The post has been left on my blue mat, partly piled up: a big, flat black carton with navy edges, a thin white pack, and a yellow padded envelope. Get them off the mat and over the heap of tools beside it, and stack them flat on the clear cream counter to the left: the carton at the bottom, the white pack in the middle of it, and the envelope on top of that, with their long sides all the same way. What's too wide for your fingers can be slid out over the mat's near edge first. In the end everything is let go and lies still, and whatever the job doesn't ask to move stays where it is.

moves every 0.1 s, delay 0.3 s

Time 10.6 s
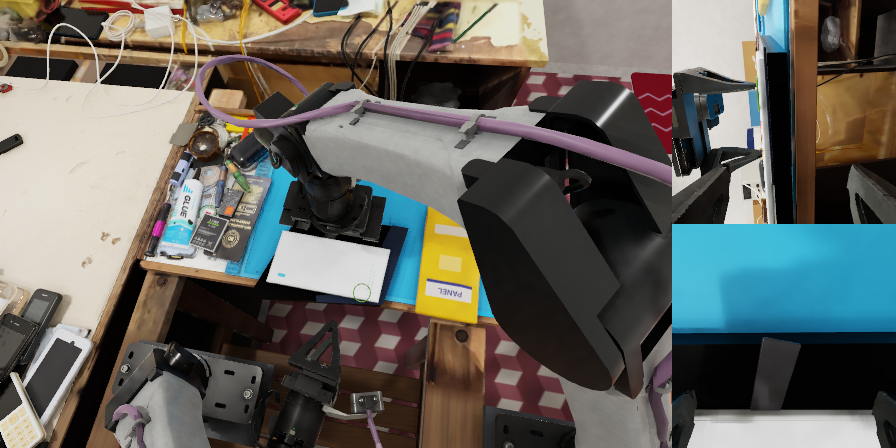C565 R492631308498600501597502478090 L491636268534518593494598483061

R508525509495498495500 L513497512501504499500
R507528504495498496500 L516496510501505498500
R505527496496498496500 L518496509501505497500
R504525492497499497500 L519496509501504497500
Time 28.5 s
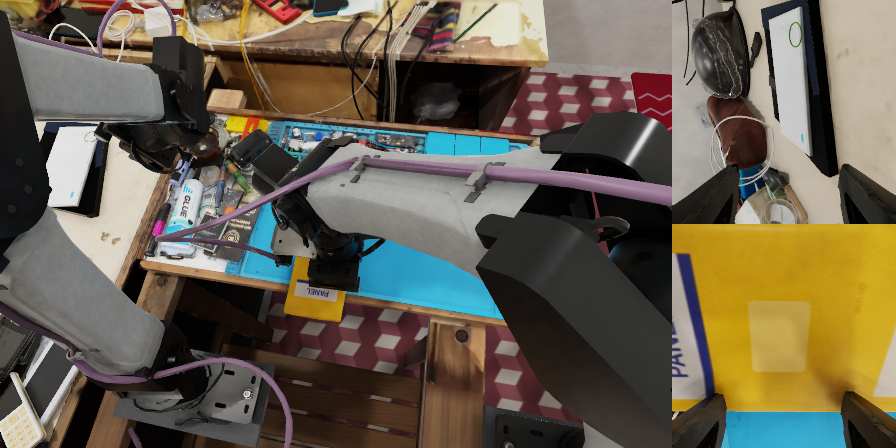C565 R495636293503600500515500599058 L403614340412545516544589490051

R496503498
R498491498 L509499496500501500500
R499479498 L518498491500503499500
R510469500 L524496488500503499500
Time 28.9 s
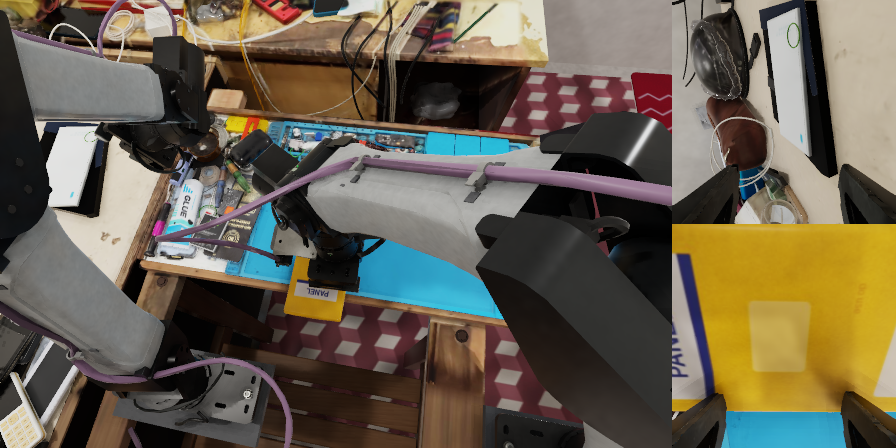C565 R495636293503600500515500599058 L403615340412545516544589490051

R521460503 L523495486500503499500
R529459504 L517497487
R539459508502500499500 L518499483500501499500
R547465509501501498500 L522498481500502499500
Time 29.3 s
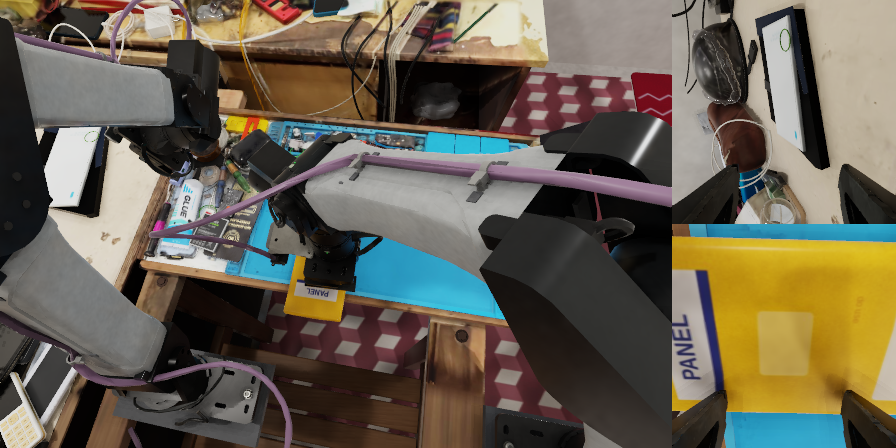C565 R493634292501600498515502599058 L409614339414546521544589487051

R541477505500500497500 L517498484
R544481505500501496500 L519497484500501500500
R546482505500501497500 L521498483500501500500
R552481507501502497500 L527498479499503500500
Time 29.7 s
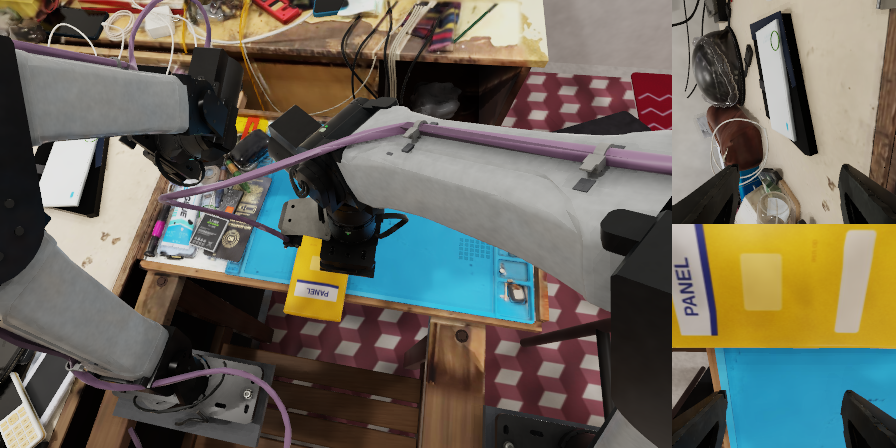C565 R501625295498600500517501598058 L416613335415547525545588485051

R556478510501503498500 L529496477499505500500
R555478510502502498500 L528496475499505500500
R554479508501501497500 L527496474499505500500
R553480506500501497500 L529498473499506501500
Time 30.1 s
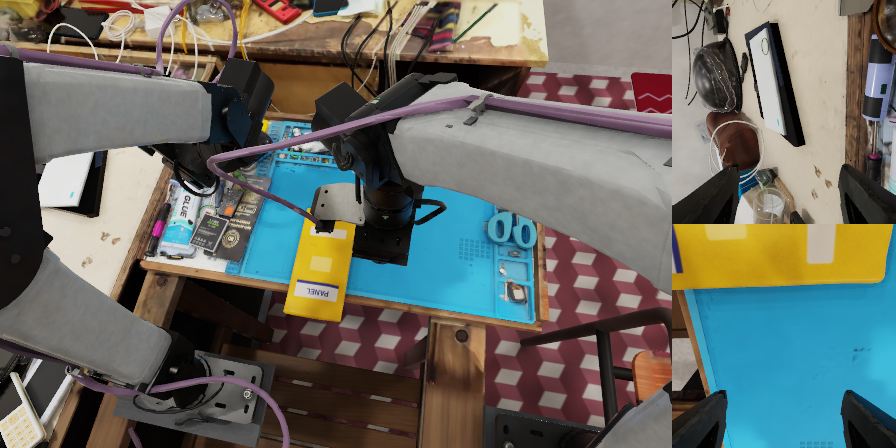C565 R512623298499600498522502598058 L426612332418548530545588483051

R554481506500501497500 L530498472499507501500
R554481505500501497500 L530499470499508502500
R553481503500501497500 L530498470499509502500
R539483499500499497500 L517498476499505502500
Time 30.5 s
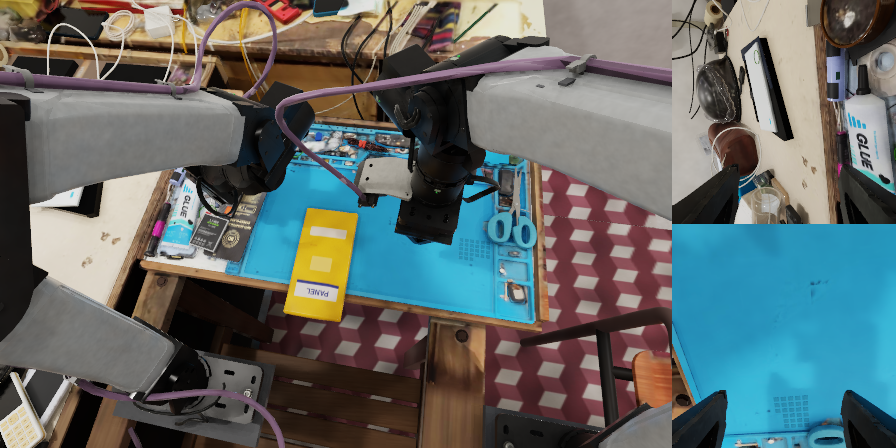C565 R526619304498600499528501596058 L437611326422548540543588479051

R539483499500500497500 L516498476499506502500
R542481501500500497500 L518498475499507503500
R535482500 L525499471499511503500
R526482499 L527500470500513504500
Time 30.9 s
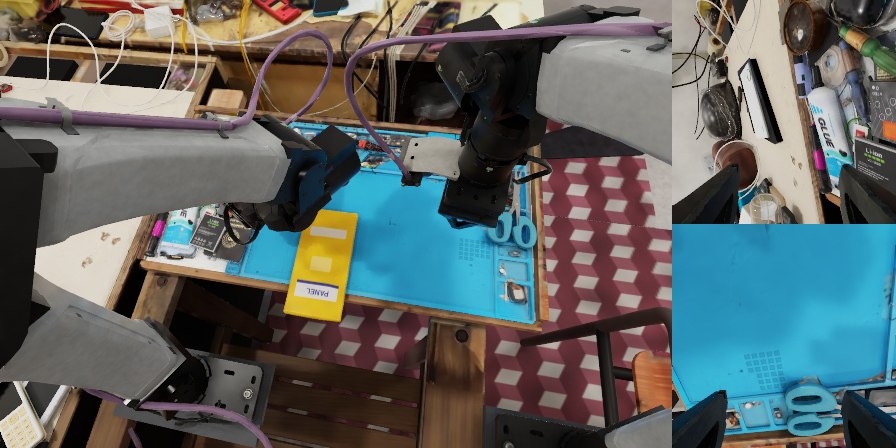C565 R538617307498600499533501594058 L449611319428548550540588473051

R513484496502497498500 L522501468500512504500
R509484495502497498500 L521501468500512505500
R509484495502497498500 L520502468501513506500
R508487496502498498500 L519503469501513507500
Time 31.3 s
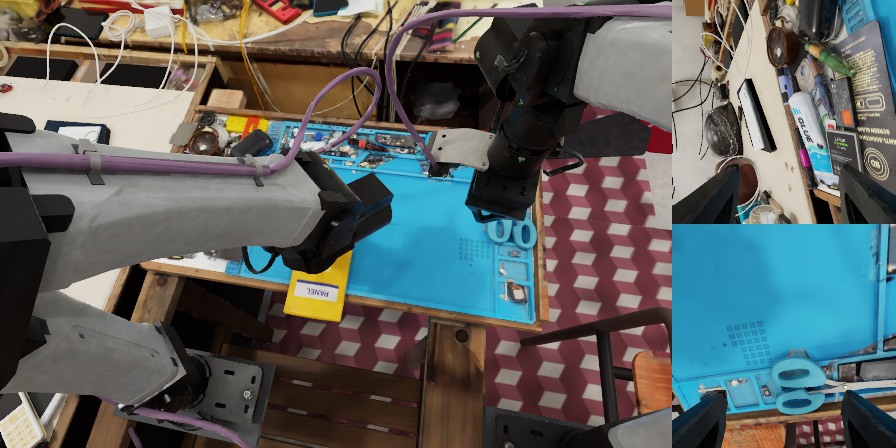C565 R546616308499600498535503594058 L460611311437548561536588468051

R507492498 L517504468502513508500
R505498499 L516504468502513508500
R504501500 L515504467503513508500
R503502501 L513504468504513508500
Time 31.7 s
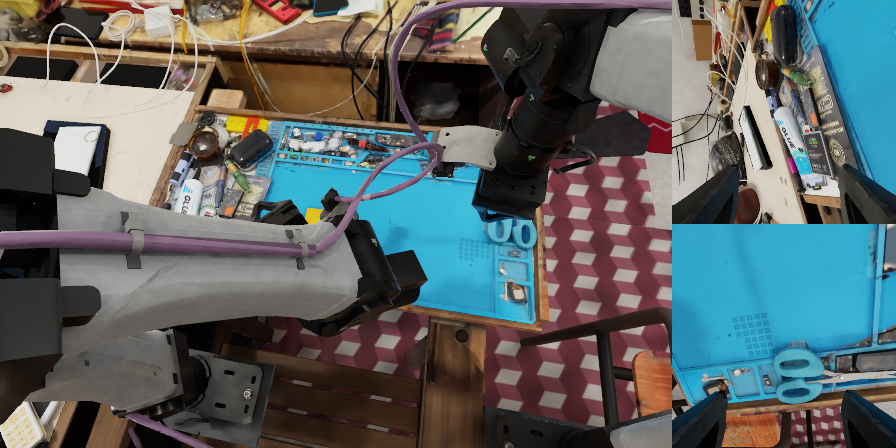C565 R546612307499600500532501595058 L471612302451546574529589464051

R501501501 L512503468505513508500
L512503468505512507500
L513502468506512507500
L515502468506512506500
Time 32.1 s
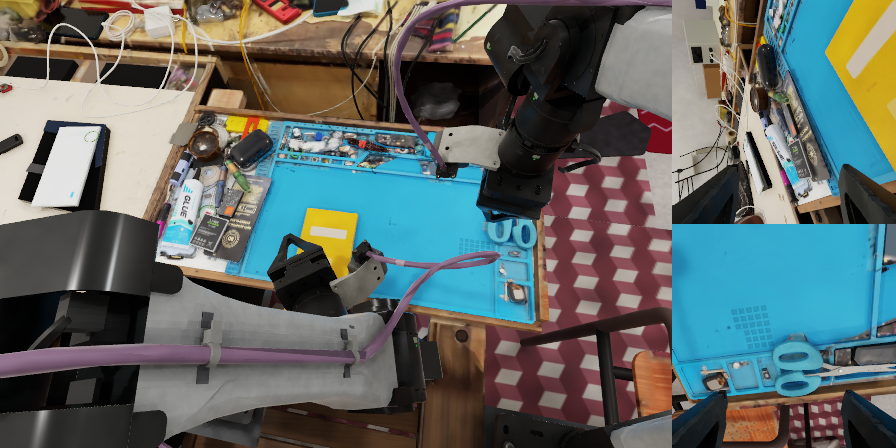C565 R548612307500600500532500595058 L481615290466543583520590461051

L515501469507513505500
L515501469507513505500
L511503471508510506500
L510506473509508506500
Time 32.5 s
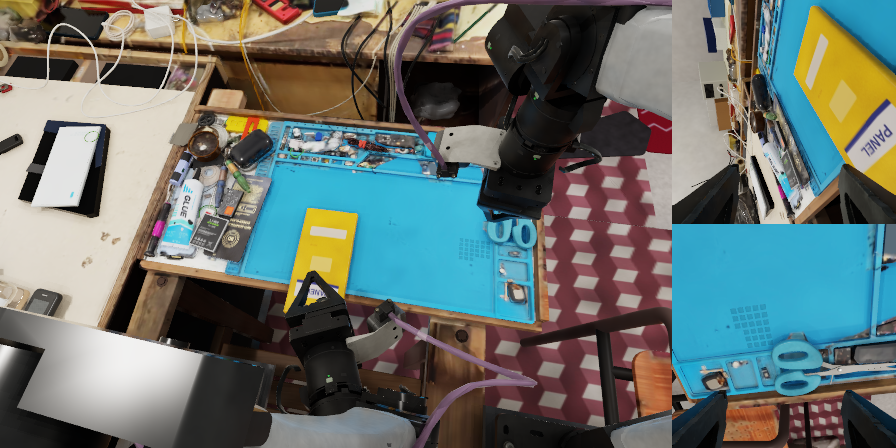C565 R548612307501600500532500595058 L488618279482539590511592462051

L500515480511500507500
L492521487512494507500
L488516496511492506500
L486513499510491505500
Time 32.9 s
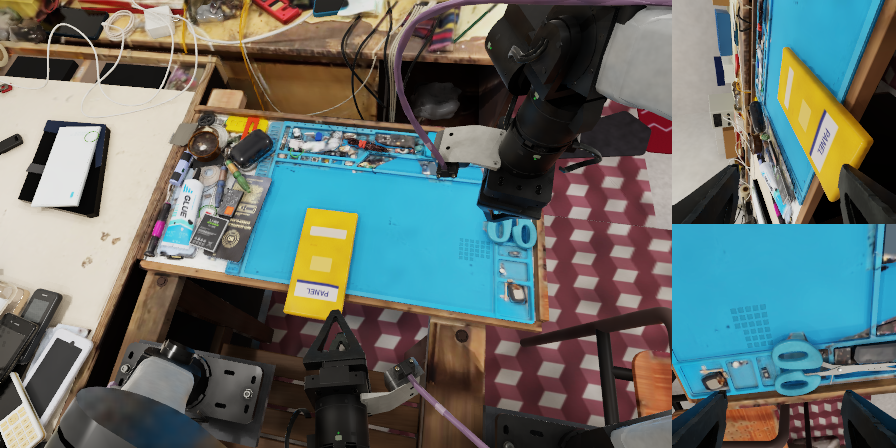C565 R548612307501600500532500595058 L494622267495535593506593465051

L487509499510492505500
L489510499510493506500
L488506500509495507500
L489502501508495507500
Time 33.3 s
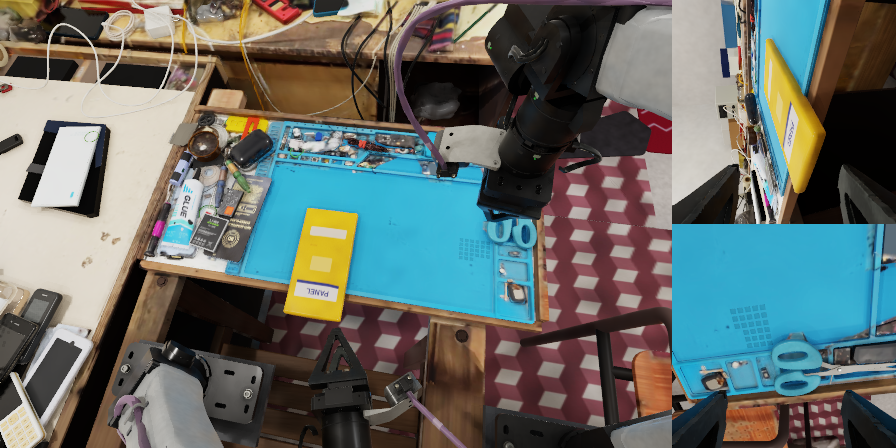C565 R548612307500600500532500595058 L493630264490529595506596471051

L490500502508496507500
L491500502508496507500
L489500503508497508500
L490499502508497508500
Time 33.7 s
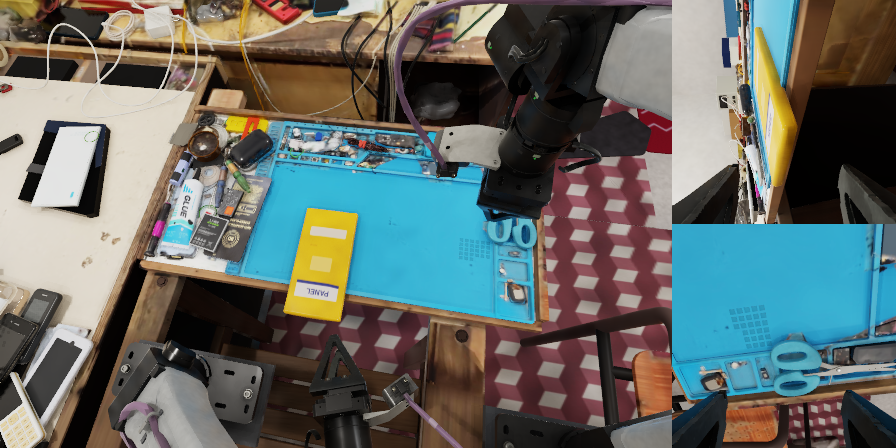C565 R548612307500600500532500595058 L492635263486527595508596474051

L490499502508497508500
L491499502507497508500
L491495503507498508500
L491492504507498508500
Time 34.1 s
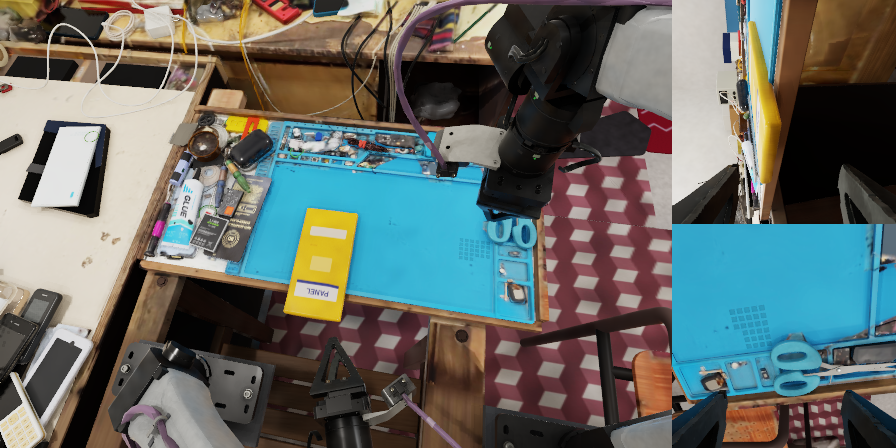C565 R548612307500600500532500595058 L492638263485525596509597476051

L492491504506499508500
L492491504506499508500
L492491504506499509500
L492491503506499508500
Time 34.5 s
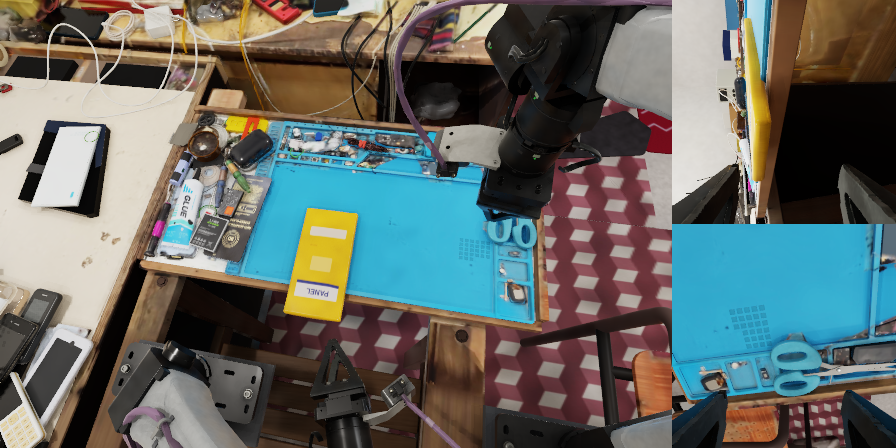C565 R548612307500600500532500595058 L491639263484524596510597477051

L494492502505499507500
L497492501503499504500
L499494501502500503500
L499497501
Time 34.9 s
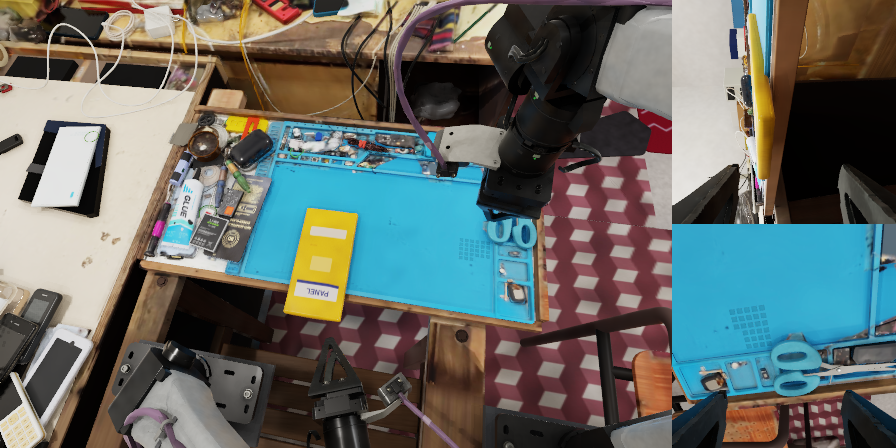C565 R548612307500600500532500595058 L490639263482520596505598481051

hold
hold
hold
hold
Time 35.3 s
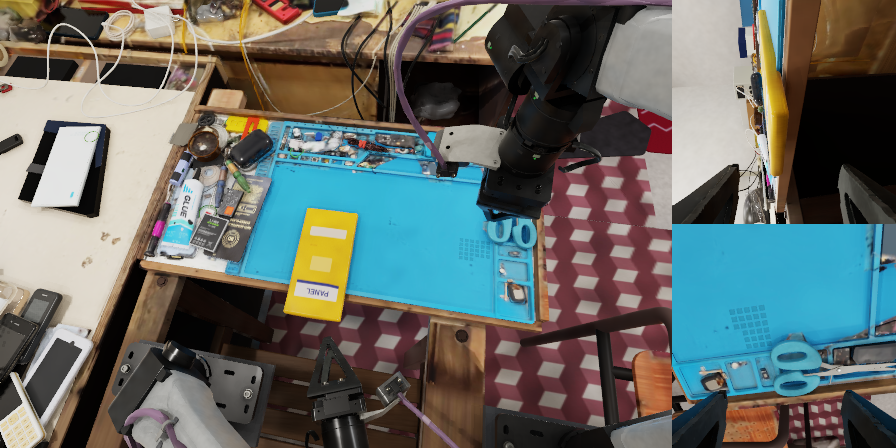C565 R548612307500600500532500595058 L489637264481517597502599483051

L498501510
L496502521
L496503528
L498505532498500497500
L504506526497502495500
L508505520497503494500
L511504514497504493500
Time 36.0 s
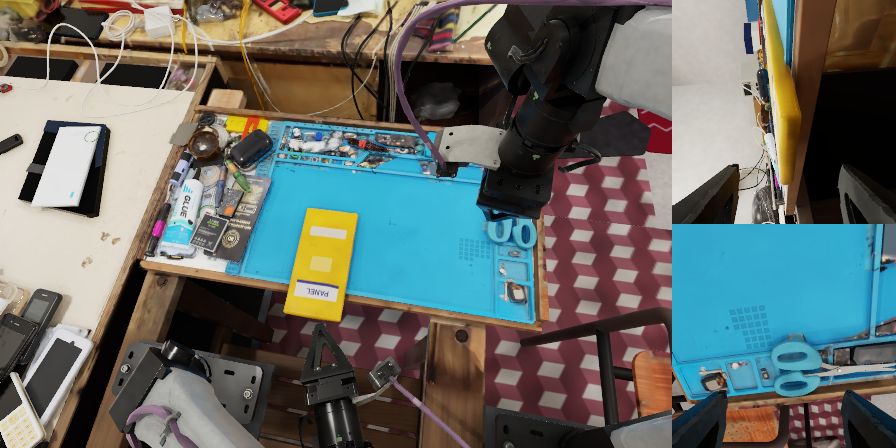C565 R548612307500600500532500595058 L486636270478514597498599485051

L510503511497504494500
L509503508497504494500
L509502504497503494500
L510502502498503494460
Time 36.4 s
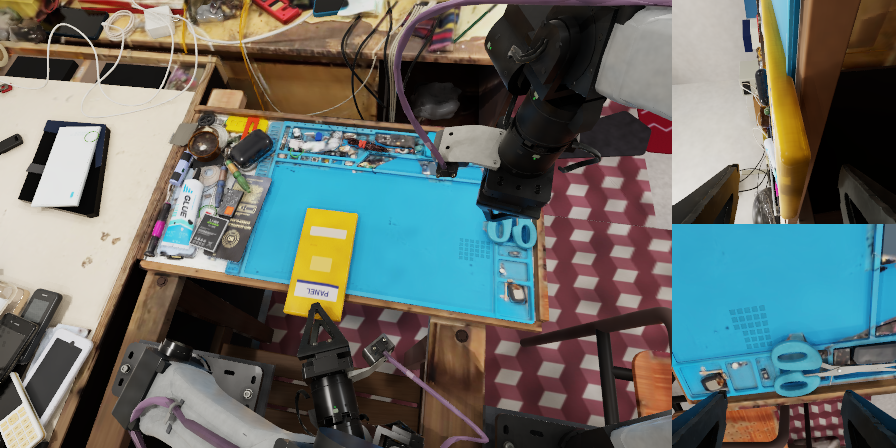C565 R548612307500600500532500595058 L485637276478514596498599485051

L509502501498502494460
L509502501498502495467
L508502501498502495487
L508502501498501495493
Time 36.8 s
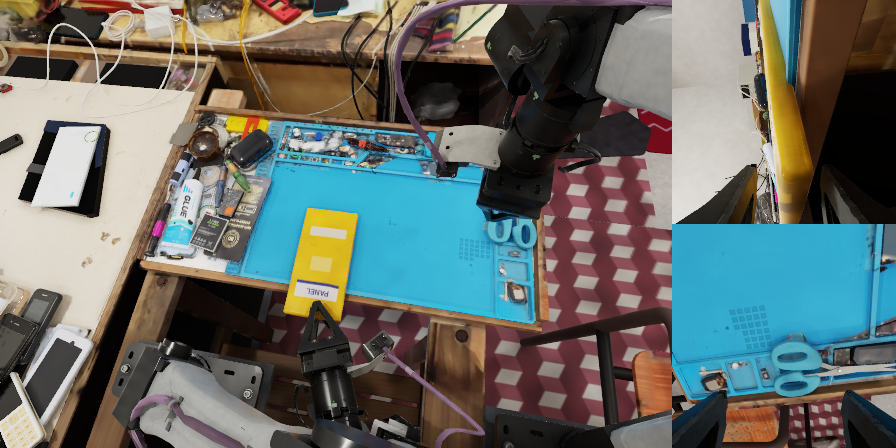C565 R548612307500600500532500595058 L485637277479515597498599484022

L507502501498501495493
L505503500499501496493
L504489500499502497493
L503475500
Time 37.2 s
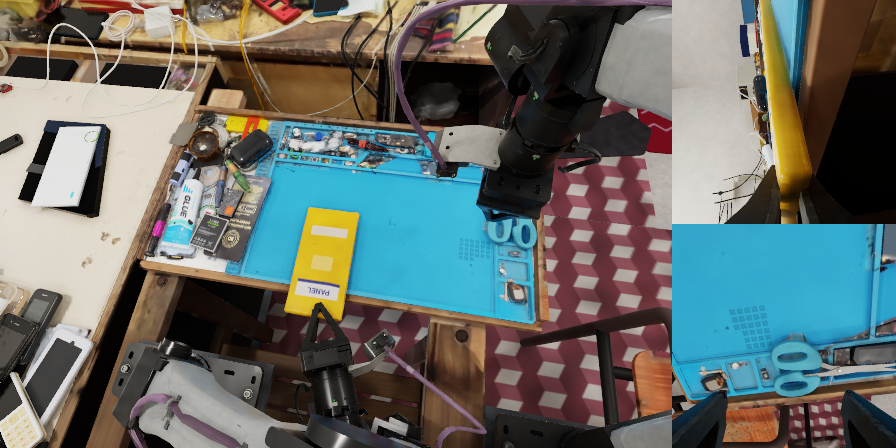C565 R548612307500600500532500595058 L485637278480516597500599483007

L503462501
L500453504500502502493
L492454512501501507493
L485456519501499510493
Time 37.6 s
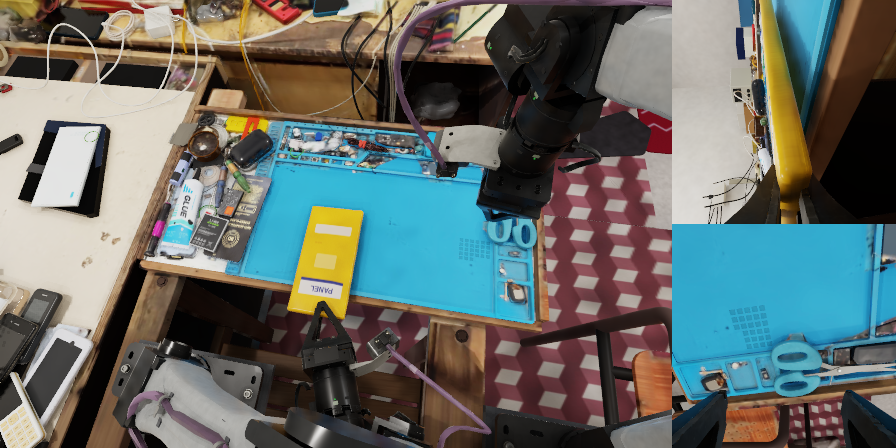C565 R548612307500600500532500595058 L487634278482520596507598481007

L478463527500495511493
L475470531498492511493
L472475533497490511493
L472478532497490510493
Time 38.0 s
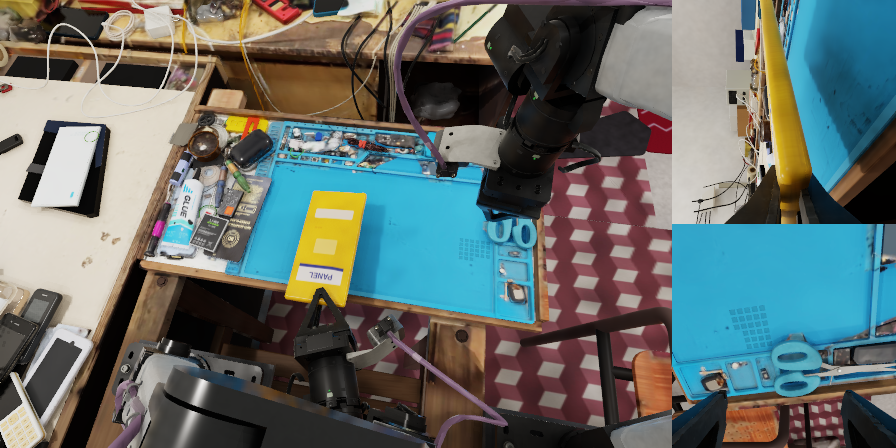C565 R548612307500600500532500595058 L487623281483524596513597478007

L474481531496491508493
L475483531496492507493
L475483532496492506493
L475484532496492506493
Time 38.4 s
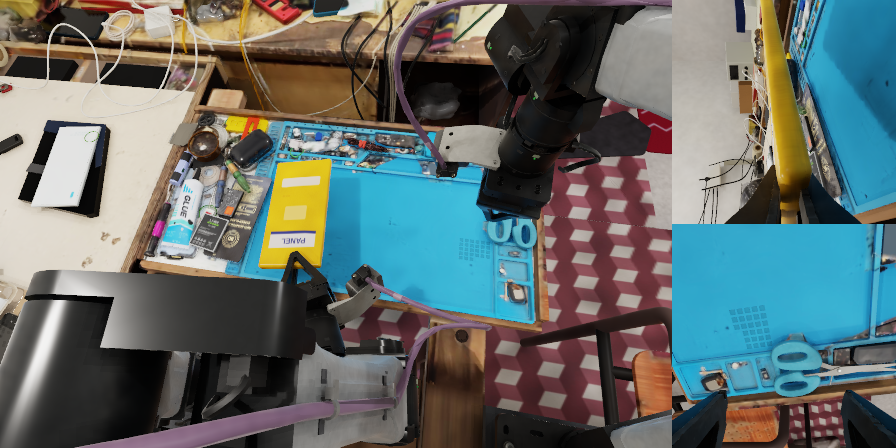C565 R548612307500600500532500595058 L478615292469527591513596476007

L476485531495493506493
L477486531495494506493
L476487530495495506493
L476487530496495506494
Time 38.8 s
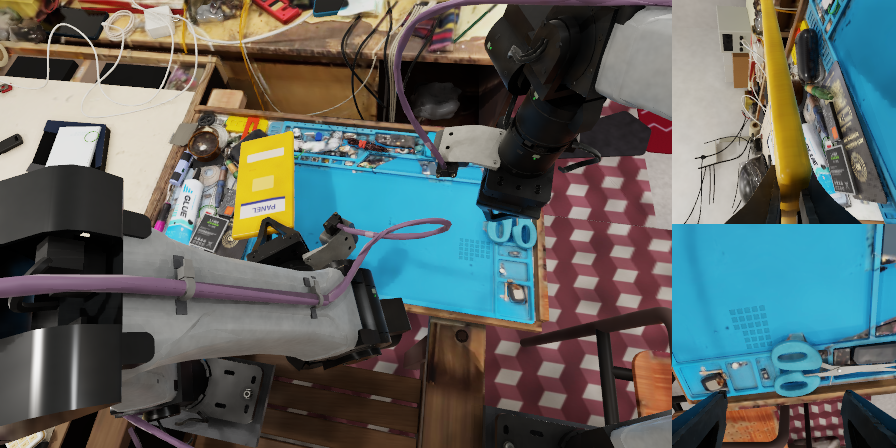C565 R548612307500600500532500595058 L469610302457531585518595474007

L476488530496495505494
L476488531496495504494
L475489530497496504494
L475491530497496503494
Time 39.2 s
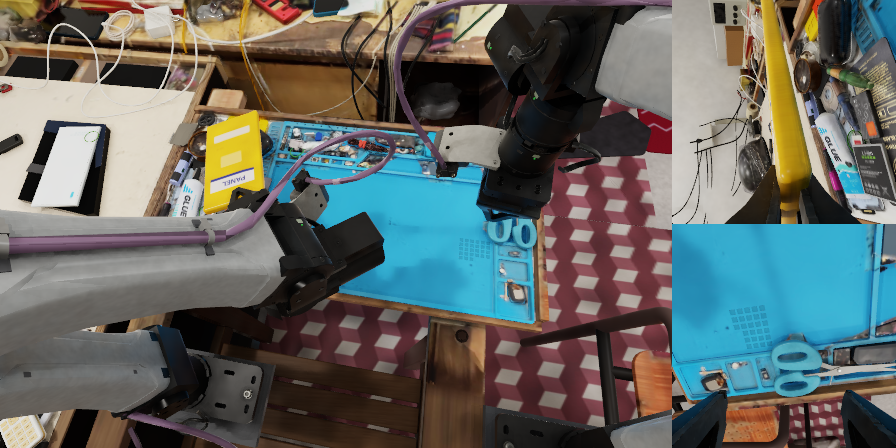C565 R548612307500600500532500595058 L459606312447535577521594472007

L475493528496498501494
L475494529497498499494
L475495527498500498494
L475496527499501498494
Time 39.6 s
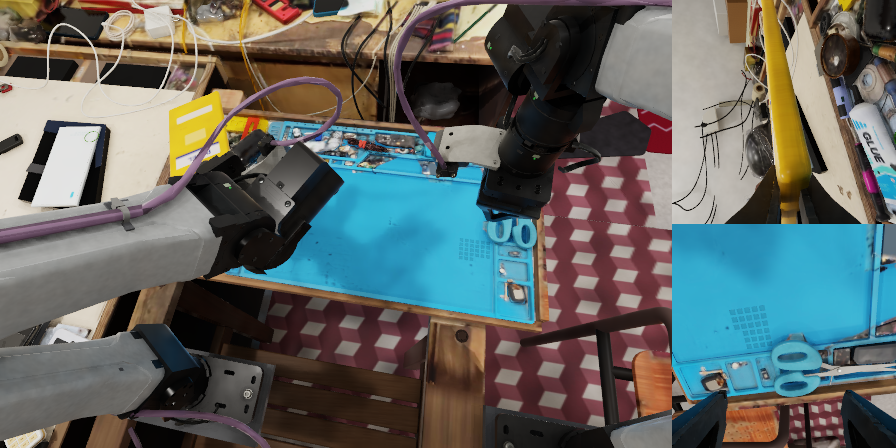C565 R548612307500600500532500595058 L448602320438535571520594472007

L474497526500503498494
L473496526501505498494
L472496525503507498494
L472495525505508498494
